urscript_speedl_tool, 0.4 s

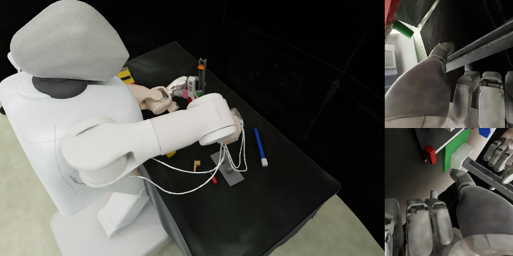R 121 906 771, -44 69 57, -89 -27 -37, 47, tips -51 -69 201, -47 -125 200, -22 -78 97, -3 -80 91, 16 -85 80. L 37 810 847, 95 0 -31, 31 3 95, 39, tips -46 73 197, -45 122 197, -25 78 97, -3 80 93, 15 86 83. Camera 950, -1 79 61, 100 1 0

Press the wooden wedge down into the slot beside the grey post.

speedl(in_tool([0.000, 0.000, 0.000, 0.00, 0.00, 0.00]), a=5) # right
rq_move(121) # right
set_thumb([0.000, 0.000, 0.000]) # right
set_index([0.000, 0.000, 0.000]) # right
set_middle([0.000, 0.000, 0.000]) # right
set_ring([0.000, 0.000, 0.000]) # right
set_little([0.000, 0.000, 0.000]) # right
speedl(in_tool([0.001, -0.001, -0.010, 0.00, 0.00, 0.00]), a=5) # left
rq_move(147) # left
set_thumb([0.000, 0.000, 0.000]) # left
set_index([0.000, 0.000, 0.000]) # left
set_middle([0.000, 0.000, 0.000]) # left
set_ring([0.000, 0.000, 0.000]) # left
set_little([0.000, 0.000, 0.000]) # left
